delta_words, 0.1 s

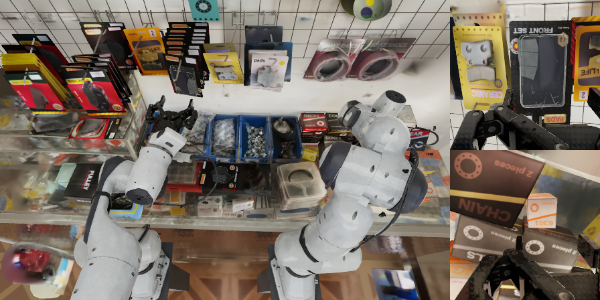R 572 1008 587, 0 100 0, -96 0 -26, 67. L -153 631 547, 17 7 98, -98 1 17, 88. Camera 1190, -1 87 49, 100 1 0

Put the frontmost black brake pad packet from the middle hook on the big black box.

R down 3 tipaway 0 close 1 L away 1 tipaway 0
